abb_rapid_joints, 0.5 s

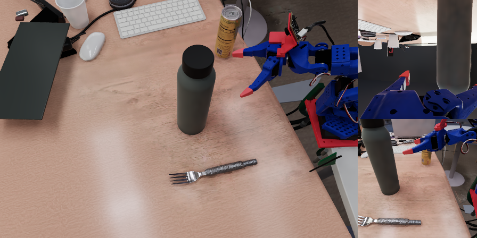R joints 11 -40 64 -8 94, 249 -47 170, 95 -18 -26, 19 98 1, 90. Camera 350 320 605, 3 -45 -89, -100 -7 0
MoveAbsJ [11.4,-40.1,63.8,-8.3,94.3], vmax, fine, tool0;
g_MoveTo 89.8;

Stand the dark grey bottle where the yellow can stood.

MoveAbsJ [5.7,-37.1,60.7,-10.0,94.3], vmax, fine, tool0;
g_MoveTo 90.6;
